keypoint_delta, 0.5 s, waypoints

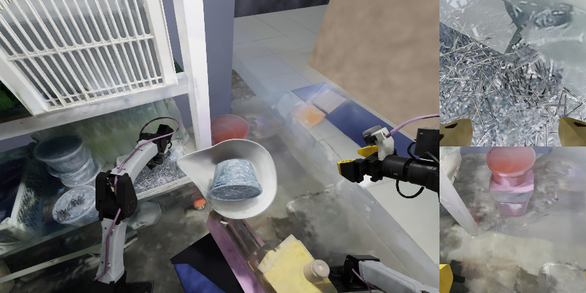R 385 462 339, -39 59 70, 88 1 48, 89. L -321 755 553, -42 85 31, 61 1 80, 57. Camera 836, -1 77 64, 100 1 0

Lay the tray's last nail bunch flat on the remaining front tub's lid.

R500500500496500498504500502 L512508510494495506492495497
